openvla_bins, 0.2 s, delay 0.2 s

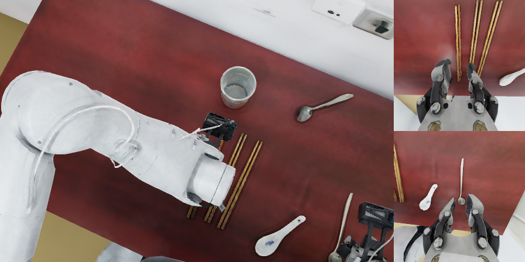R 345 243 985, 12 -21 97, 96 28 -5, 25. L 30 90 1065, 8 2 100, 92 38 -8, 35. Camera 1142, 0 -21 -98

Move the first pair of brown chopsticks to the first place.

128 128 128 128 128 128 56 127 131 141 128 128 128 71
